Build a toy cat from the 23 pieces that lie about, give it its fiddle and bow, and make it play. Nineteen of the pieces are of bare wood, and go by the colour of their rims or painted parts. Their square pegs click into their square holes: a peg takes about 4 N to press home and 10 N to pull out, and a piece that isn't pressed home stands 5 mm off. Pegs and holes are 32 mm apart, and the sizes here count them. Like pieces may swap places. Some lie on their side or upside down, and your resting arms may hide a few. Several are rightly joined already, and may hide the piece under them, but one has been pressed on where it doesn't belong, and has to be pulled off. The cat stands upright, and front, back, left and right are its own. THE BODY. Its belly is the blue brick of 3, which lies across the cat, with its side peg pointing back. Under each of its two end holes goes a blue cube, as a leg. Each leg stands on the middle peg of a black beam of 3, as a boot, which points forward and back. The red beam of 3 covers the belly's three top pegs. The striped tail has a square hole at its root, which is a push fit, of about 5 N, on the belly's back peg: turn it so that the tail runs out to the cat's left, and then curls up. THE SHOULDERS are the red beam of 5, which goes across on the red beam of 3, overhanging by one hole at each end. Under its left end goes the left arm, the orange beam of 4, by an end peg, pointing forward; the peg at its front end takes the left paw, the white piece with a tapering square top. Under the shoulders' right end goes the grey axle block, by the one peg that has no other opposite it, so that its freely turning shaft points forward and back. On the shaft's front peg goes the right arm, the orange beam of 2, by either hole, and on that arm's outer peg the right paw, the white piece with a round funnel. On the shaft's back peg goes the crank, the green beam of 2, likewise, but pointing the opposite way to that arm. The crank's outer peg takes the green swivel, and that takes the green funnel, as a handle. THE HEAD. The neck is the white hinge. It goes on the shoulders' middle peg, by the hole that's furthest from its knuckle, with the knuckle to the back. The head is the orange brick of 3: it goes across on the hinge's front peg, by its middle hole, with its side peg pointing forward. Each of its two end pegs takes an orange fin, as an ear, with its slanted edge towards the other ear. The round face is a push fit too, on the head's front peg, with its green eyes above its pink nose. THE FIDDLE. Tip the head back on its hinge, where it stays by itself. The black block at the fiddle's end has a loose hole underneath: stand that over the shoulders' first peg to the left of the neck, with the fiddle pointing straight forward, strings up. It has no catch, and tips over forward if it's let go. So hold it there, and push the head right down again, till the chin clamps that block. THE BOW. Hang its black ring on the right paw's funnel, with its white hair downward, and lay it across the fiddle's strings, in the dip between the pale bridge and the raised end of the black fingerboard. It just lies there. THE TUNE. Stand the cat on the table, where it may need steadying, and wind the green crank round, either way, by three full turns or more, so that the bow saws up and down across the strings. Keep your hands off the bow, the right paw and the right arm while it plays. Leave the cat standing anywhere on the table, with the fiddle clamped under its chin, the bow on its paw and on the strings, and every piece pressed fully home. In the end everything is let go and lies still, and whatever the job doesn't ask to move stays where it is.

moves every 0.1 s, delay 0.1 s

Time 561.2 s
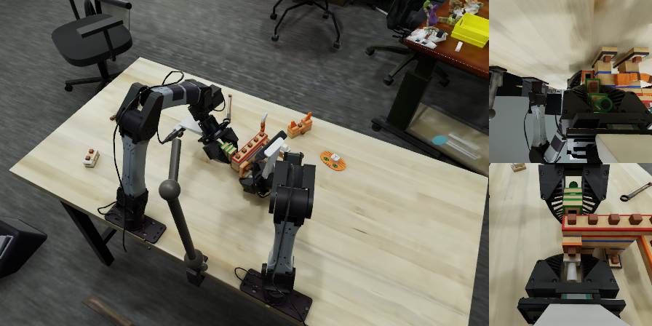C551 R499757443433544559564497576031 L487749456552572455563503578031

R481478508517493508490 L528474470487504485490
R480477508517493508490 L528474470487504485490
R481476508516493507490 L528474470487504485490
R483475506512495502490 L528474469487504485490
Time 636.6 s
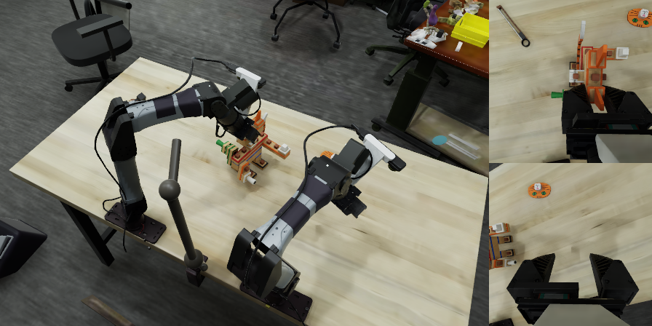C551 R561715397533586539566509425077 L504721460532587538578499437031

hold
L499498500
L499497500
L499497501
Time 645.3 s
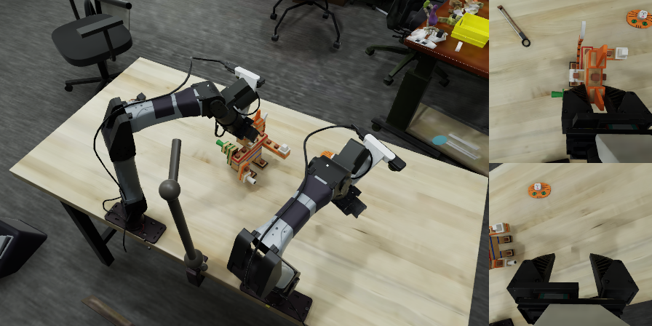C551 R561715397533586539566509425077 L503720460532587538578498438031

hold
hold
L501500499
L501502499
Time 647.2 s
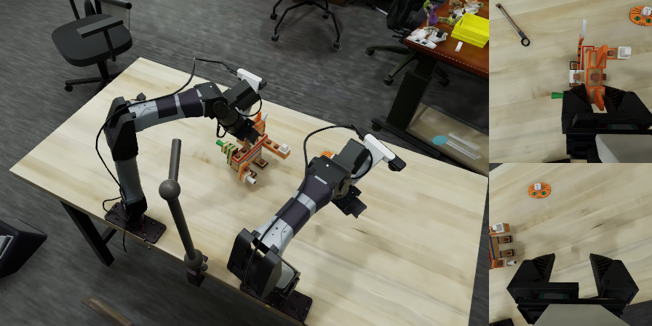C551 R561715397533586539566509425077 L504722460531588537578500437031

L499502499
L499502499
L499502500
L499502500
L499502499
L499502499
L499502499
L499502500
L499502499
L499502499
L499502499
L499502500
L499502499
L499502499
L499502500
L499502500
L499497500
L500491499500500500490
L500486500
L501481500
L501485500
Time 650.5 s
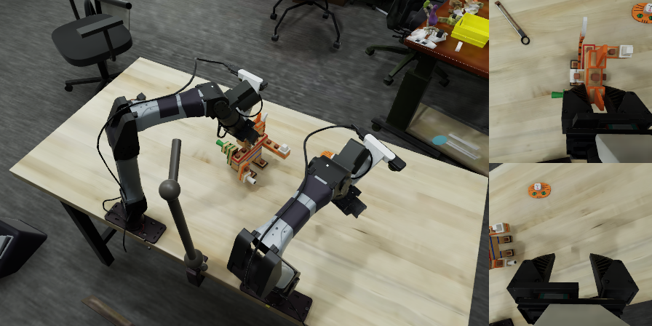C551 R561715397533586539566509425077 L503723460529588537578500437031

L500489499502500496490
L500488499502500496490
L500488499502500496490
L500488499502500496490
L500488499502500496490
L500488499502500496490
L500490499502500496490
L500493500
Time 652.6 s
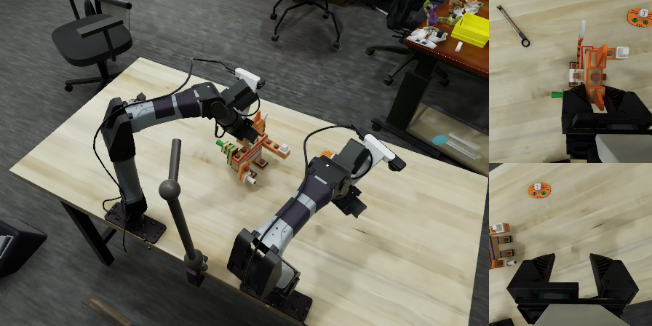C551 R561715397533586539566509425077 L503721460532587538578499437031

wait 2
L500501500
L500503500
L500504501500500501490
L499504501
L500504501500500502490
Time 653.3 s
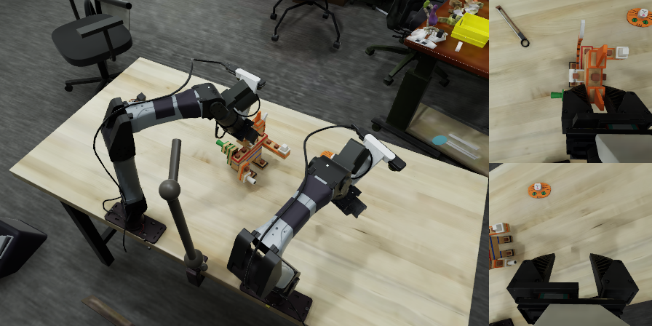C551 R561715397533586539566509425077 L504721460533587538578499437031

L500506501
L500507501
L500508501499500503490
L499508501499500503490
L499507501
L499507501
L500507501
L499507501
L499508501
L499508501
L499508501
L499507501
L499507501
L499507501
L499506501
L499506501
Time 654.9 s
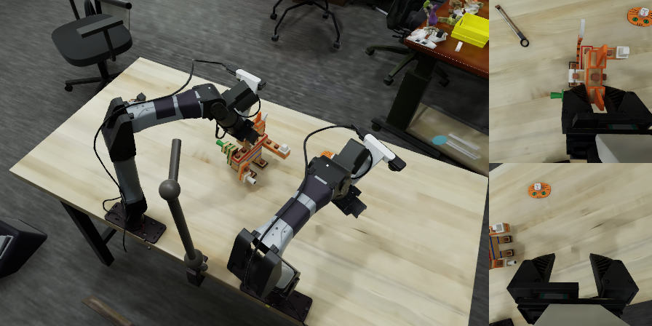C551 R561715397533586539566509425077 L504722460532587538578499437031

L499506501
L499506501
L499506501
L499505501
L499505501
L499499500
L499493500500500501490
L499487499
L498482498500500499490
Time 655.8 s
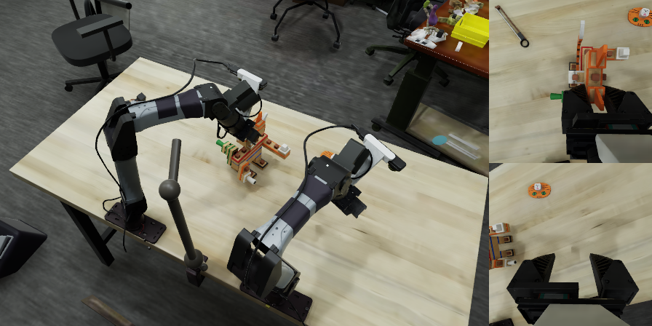C551 R561715397533586539566509425077 L504722460531587538578499437031

L499483499
L499487499
L499492500
L499494500
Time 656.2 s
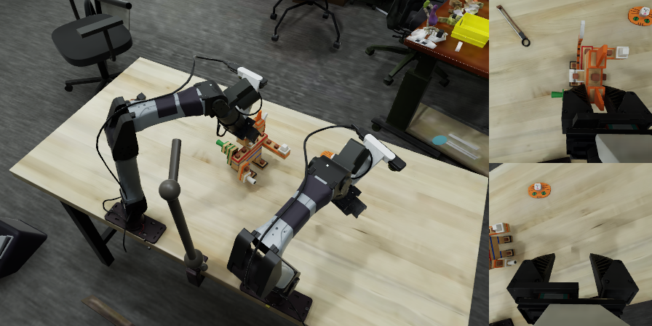C551 R561715397533586539566509425077 L504721460530588537578500437031

L500496500501500497490
L500497500501500497490
L500498500501500497490
L500495500502500496490
L500493500502500496490
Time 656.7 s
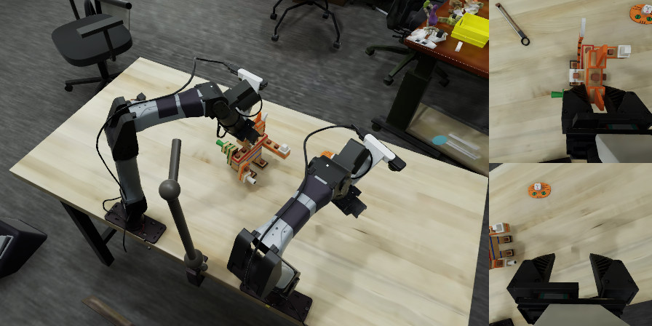C551 R561715397533586539566509425077 L504722460530588538578500437031

L499493499501500497490
L497493499
L497493499
L497493498
L497493498
L497493498
L497493498
L497493498
L497493498
L497493498
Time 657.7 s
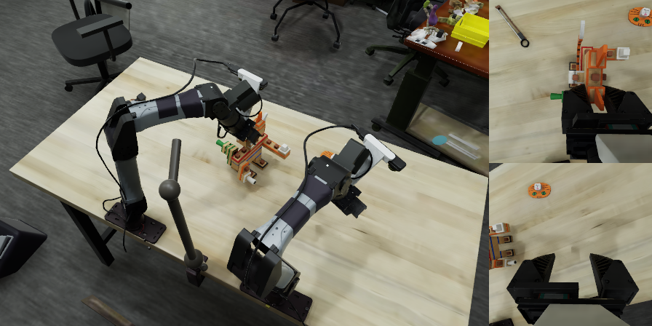C551 R561715397533586539566509425077 L504722460531587538578500437031

L498493498
L499493499
L500495499
L500495499
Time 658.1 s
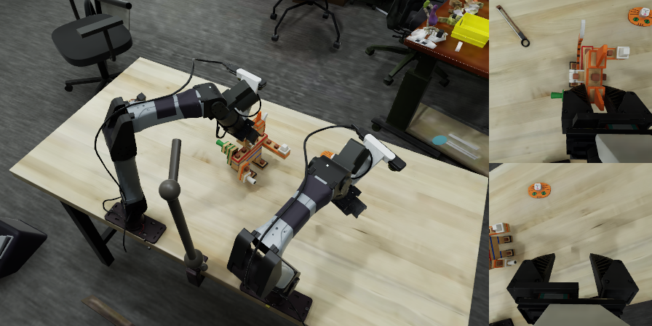C551 R561715397533586539566509425077 L504721460532587538578499437031

L500495499
L500495499
L500495499
L500496499
L500496500
L500496500
L500496499
L500496499
L500496499
L500496499
L500497499
L500499500
L499500500500500500490
L500502500
L501502500499500500490
L501504500499500501490
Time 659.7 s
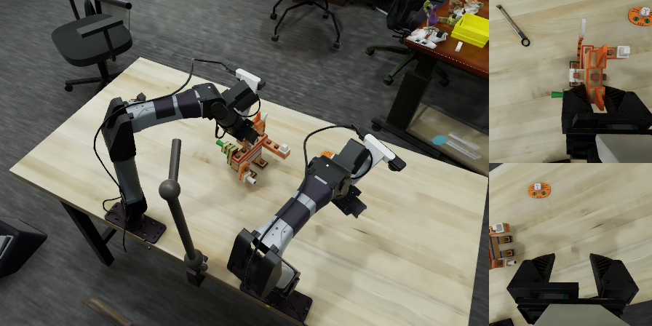C551 R561715397533586539566509425077 L503722460531587538578499437031

L502505500
L502507500499500502490
L502506500
L502506500
L502506501
L502506502
L502506502
L502506502
L502506501
L502506501
L502506501
L502506502
L502506502
L502506501
L502506501
L502506501
L502506501
L502506501
L502506501
L502506502
L502505501
L501505501
L501504501
L501505501
L501505501
L501505501
L501504501
L501499500
L500493500500500501490
L500487499
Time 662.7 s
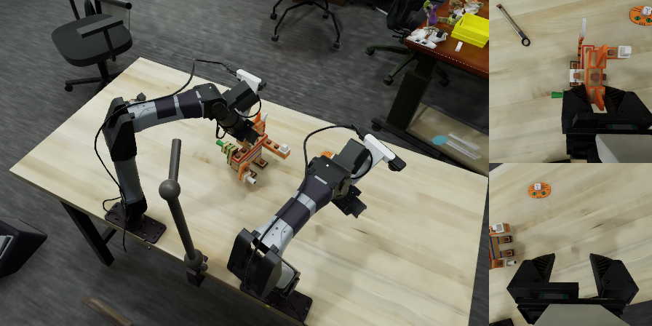C551 R561715397533586539566509425077 L503722460530587538578500437031

L499481499500501499490
L500484500
L500490500
L501496499
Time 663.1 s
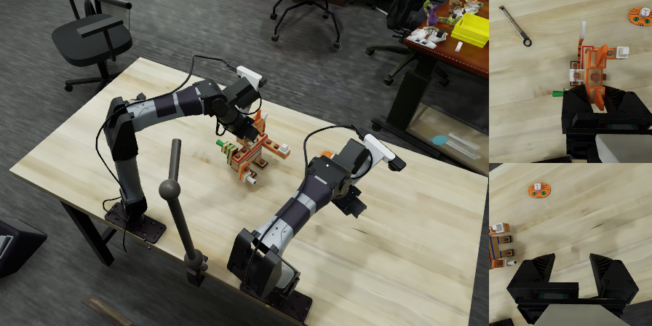C551 R561715397533586539566509425077 L503719460530587538578500437031

L501498499500500498490
L502499499
L502501500
L502501500
L503501500501500497490
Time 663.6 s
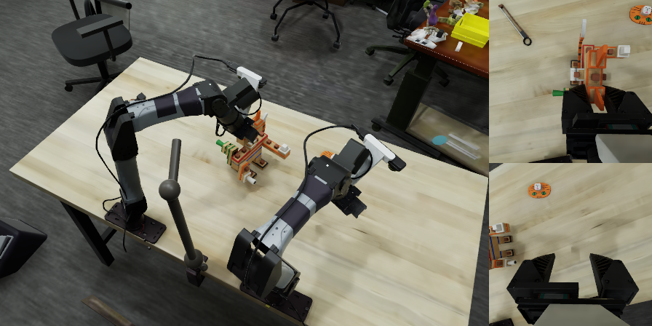C551 R561715397533586539566509425077 L503721460529588538578501437031

L503499500501500496490
L503497500501500496490
L503493501501500496490
L502493499501500497490
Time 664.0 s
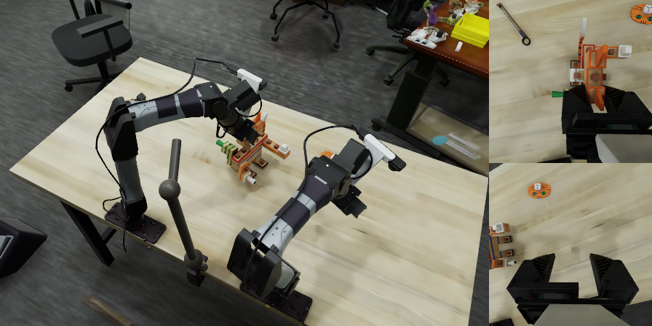C551 R561715397533586539566509425077 L503722460530588538578501437031

L501493499500500497490
L501493499500500497490
L501493500500500497490
L502493499501500497490
L502493499501500497490
L502493499500500497490
L501493500500500497490
L501493500500500497490
L502493499501500497490
L502493499501500497490
L501493499500500497490
L501493500500500497490
L501493500501500497490
L502493499501500497490
L502493499500500497490
L501493500500500497490
L501493500501500497490
L502493499501500497490
L502493499500500497490
L501493500500500497490
L501493500501500497490
L501489499
L501485499500500498490
L500481500500500499490
L500478500
L501485500
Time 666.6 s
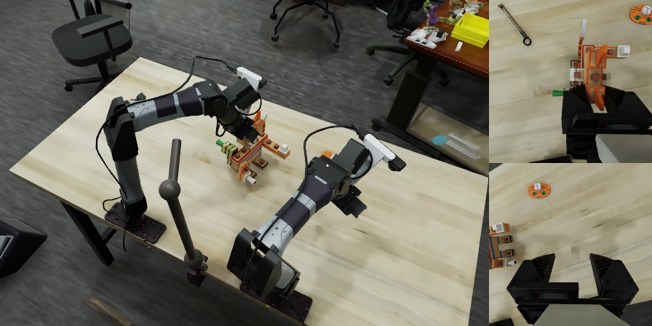C551 R561715397533586539566509425077 L503719460530588538578500437031

L500494499
L500501499
L501503500500500499490
L502504501501500498490
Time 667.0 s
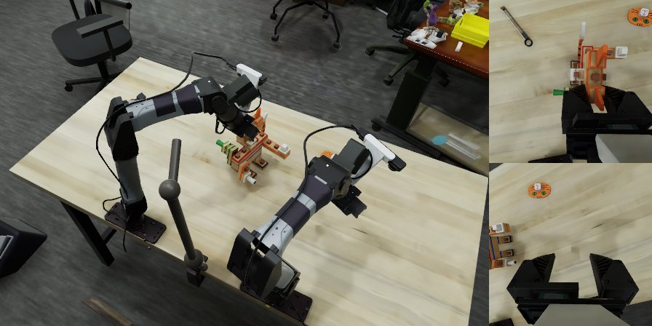C551 R561715397533586539566509425077 L503718460530588538578501437031

L502506501501500497490
L503503501501500496490
L504498501502500495490
L504492502502500495490
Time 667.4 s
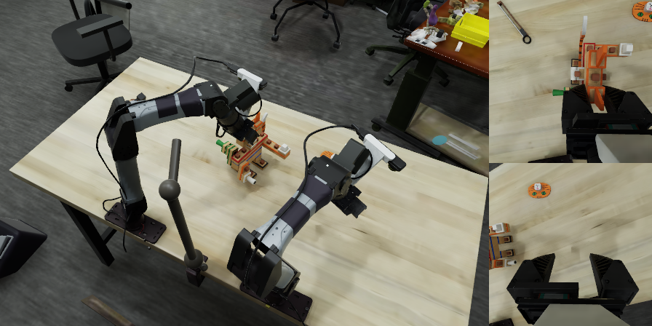C551 R561715397533586539566509425077 L503722460529588537578501437031

L503491501502500495490
L501491500501500496490
L501491500501500496490
L500491500501500496490
L501491500501500496490
L501491500501500496490
L500491500501500496490
L500491500501500496490
L500491499501500496490
L500490499501500496490
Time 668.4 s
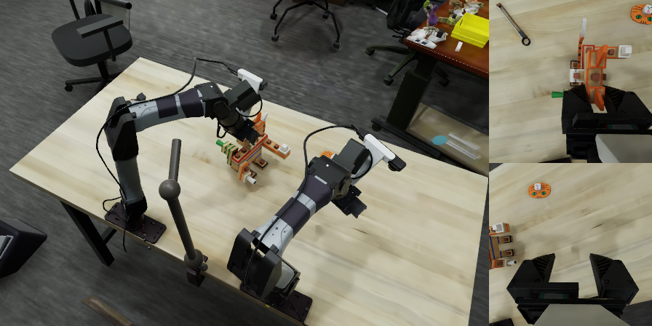C551 R561715397533586539566509425077 L503722460530588538578501437031

L500491499501500496490
L500491499501500496490
L500490500501500496490
L500490499501500496490
L500490499501500496490
L500490499501500496490
L500490499501500496490
L500490499501500496490
L501491500501500496490
L501492500501500497490
L501496501
hold
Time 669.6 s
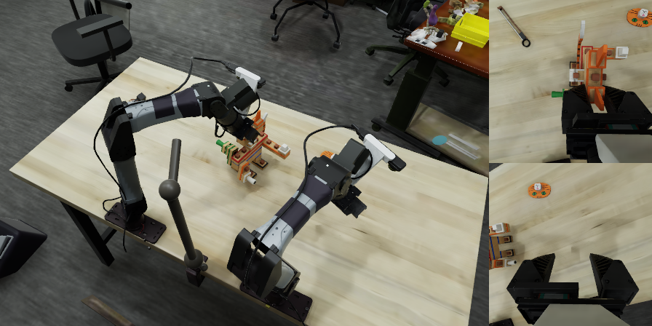C551 R561715397533586539566509425077 L503720460532587538578499437031

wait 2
L501500501
L501502502
L501503502500500501490
L501504502
L501505502499500502490
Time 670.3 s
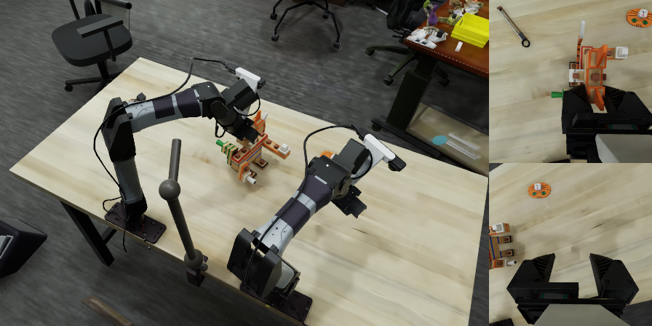C551 R561715397533586539566509425077 L503720460532587538578499437031

L501507502
L501509502499500503490
L502512502498500504490
L501511502498500504490
L501511502498500503490
L501510502499500503490
L501509502499500503490
L501509502499500503490
L501509501499500503490
L501509502499500503490
L501509502499500503490
L501509502499500503490
L501509501499500503490
L501509501499500503490
L501508501
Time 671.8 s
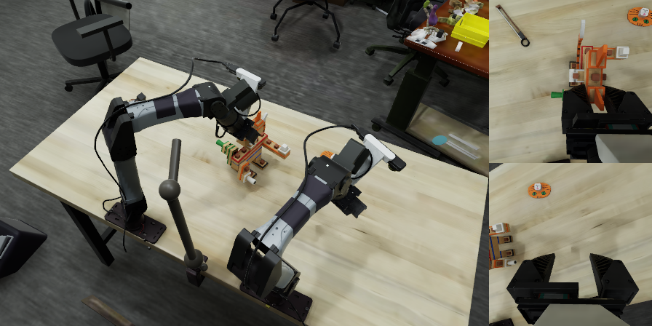C551 R561715397533586539566509425077 L504721460532587538578499437031

L501507501
L501507501
L501506501
L501506501
L500505501
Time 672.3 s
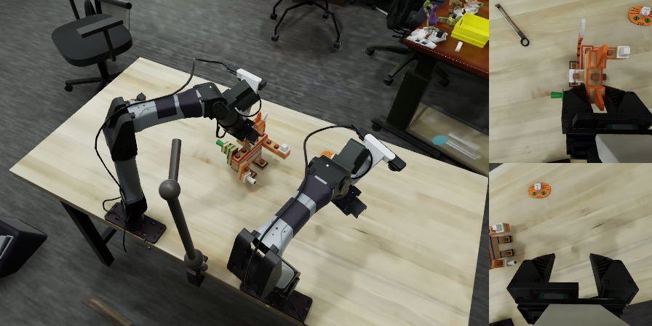C551 R561715397533586539566509425077 L504722460531587537578499437031

L500504501
L500505501
L500504501
L500504501
L500504501
L500504501
L500504501
L500504501
L500504501
L498504500
L498504499
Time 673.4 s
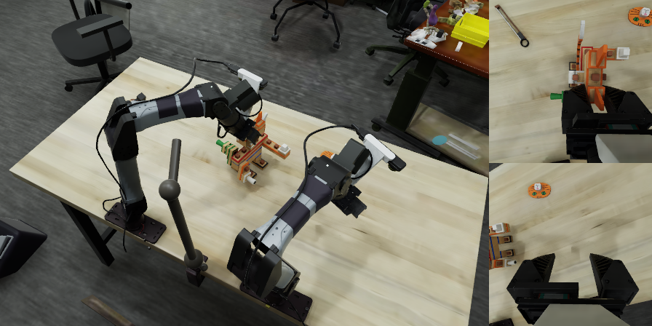C551 R561715397533586539566509425077 L504722460531587538578499437031

L498504499
L498499500
L499493500500500501490
L499487499
L499482499500500499490
L499484499
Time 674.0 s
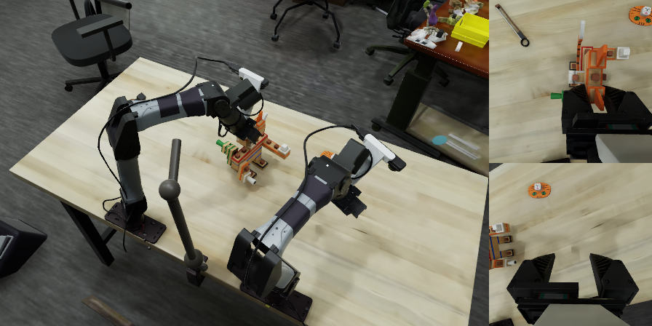C551 R561715397533586539566509425077 L504721460530588537578500437031

L499490499
L497497499
L497500499501500498490
L497501499
